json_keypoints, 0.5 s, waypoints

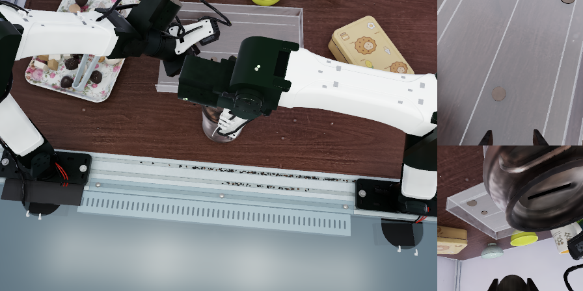R 165 -36 202, 61 -7 -79, 31 94 16, 23. L 278 83 61, 25 -59 -77, -93 -37 -2, 34. Camera -166 5 817, 30 1 -95, 9 -100 2
{"right": {"points": [91.8, -28.3, 297.2, 158.2, -56.4, 198.9, 171.3, -16.2, 205.6]}, "left": {"points": [248.1, 153.4, 153.6, 252.5, 73.0, 60.6, 302.9, 93.0, 61.5]}}

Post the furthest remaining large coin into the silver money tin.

{"right": {"points": [54.0, 10.8, 298.6, 138.3, -12.0, 214.2, 139.7, 25.8, 213.9]}, "left": {"points": [279.2, 128.6, 119.2, 283.8, 41.1, 32.6, 335.1, 61.4, 32.5]}}
